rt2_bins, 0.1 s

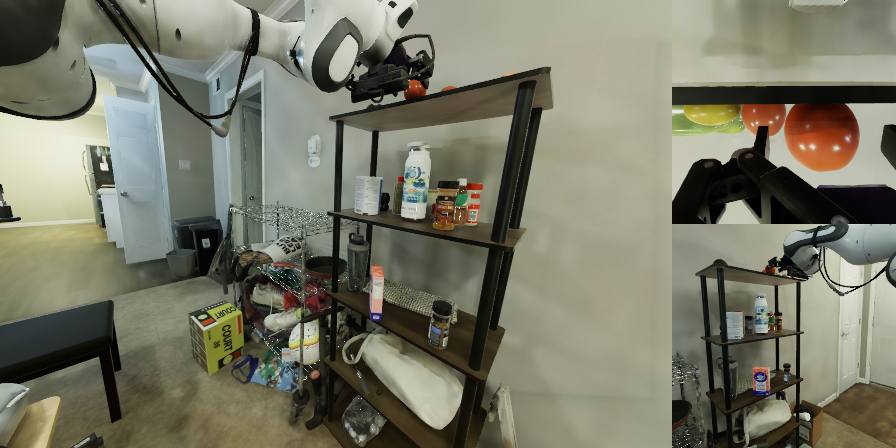R 869 -28 367, 98 7 -20, -7 100 -1, 82. Camera 289 -379 124, 67 71 -20, 73 -68 5

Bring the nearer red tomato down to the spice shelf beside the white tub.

0 132 128 127 128 128 128 16
